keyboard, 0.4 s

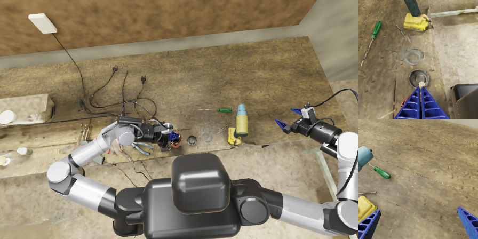R 521 856 318, -44 56 70, 84 -2 54, 103. L -18 899 221, 84 54 8, 9 1 -100, 5. Camera 1083, -1 95 33, 100 1 0

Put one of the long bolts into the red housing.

L> d1 f41 x4
